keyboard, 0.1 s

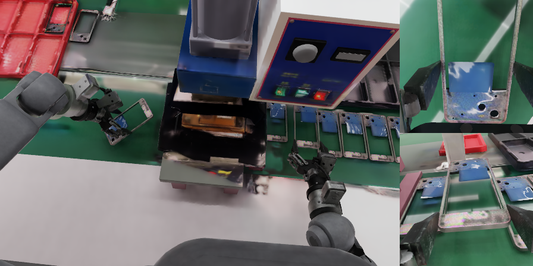R 324 821 348, 8 36 93, 100 0 -8, 77. L -232 822 415, 40 89 22, 48 0 -87, 76. Camera 878, 0 91 42, 100 0 0

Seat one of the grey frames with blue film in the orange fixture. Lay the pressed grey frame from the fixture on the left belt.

R> x13 L> f4 w1 k1 q2 j2 x13
